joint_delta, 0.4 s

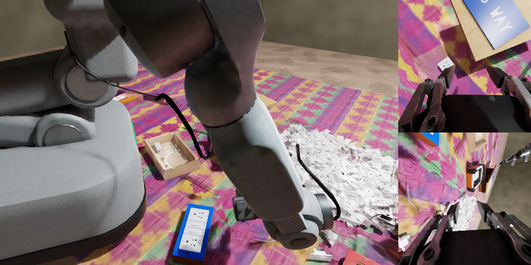R joints -31 19 -60 70 -70 20 50, 344 -326 170, 37 78 -51, 4 54 84, 43. L joints 54 -16 13 -75 -71 26 12, 430 534 147, 43 -10 -90, -13 -99 5, 70. Camera -5 -793 663, 28 81 -51, 95 -32 0

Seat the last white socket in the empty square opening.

R500500500500500500500501 L501464470552407534400501
